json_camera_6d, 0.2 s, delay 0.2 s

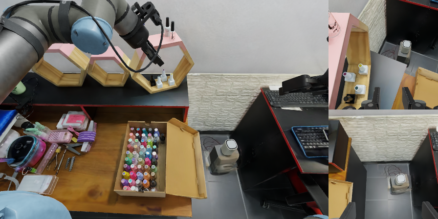R 370 -48 440, 1 13 99, 100 2 -1, 88. L -21 -190 605, 50 34 80, 38 75 -55, 33. Camera 791, -1 -59 -80
{"right": {"position": [0.370, -0.048, 0.440], "rotation": [0.020, -0.992, 0.126, 1.000, 0.018, -0.010], "gripper": 0.088}, "left": {"position": [-0.021, -0.190, 0.605], "rotation": [0.781, -0.575, -0.245, 0.376, 0.745, -0.551], "gripper": 0.033}}

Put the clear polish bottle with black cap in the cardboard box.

{"right": {"position": [0.370, -0.048, 0.440], "rotation": [0.020, -0.992, 0.126, 1.000, 0.018, -0.010], "gripper": 0.088}, "left": {"position": [-0.014, -0.311, 0.558], "rotation": [0.755, -0.624, -0.202, 0.447, 0.715, -0.537], "gripper": 0.033}}
